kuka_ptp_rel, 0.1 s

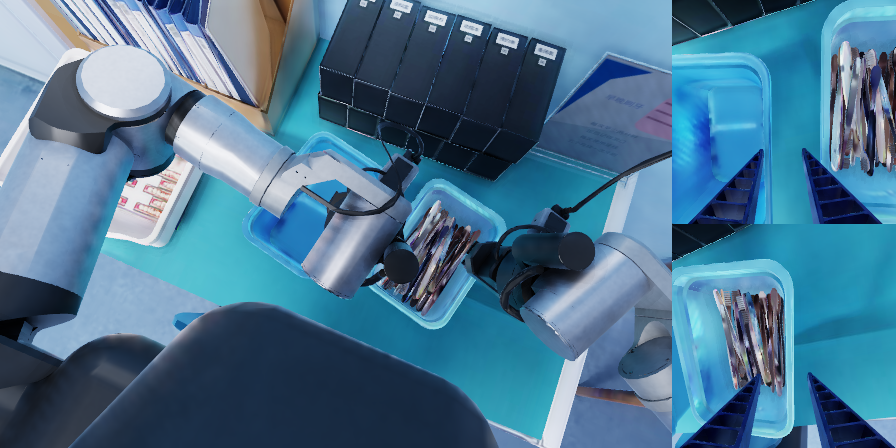R joints -43 -65 40 -127 -66 84 -12, 323 -189 157, 21 13 -97, -23 -96 -18, 48. L joints -85 33 -81 -112 58 85 1, 337 7 139, 34 0 -94, -22 -97 -7, 40. Camera 150 -14 884, 22 9 -97, 38 -92 0

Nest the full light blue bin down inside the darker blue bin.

R: GRIP(47.6)
L: PTP_REL {A1 1.04, A2 0.72, A3 1.67, A4 1.26, A5 0.69, A6 -3.43, A7 1.53}
L: GRIP(40.9)
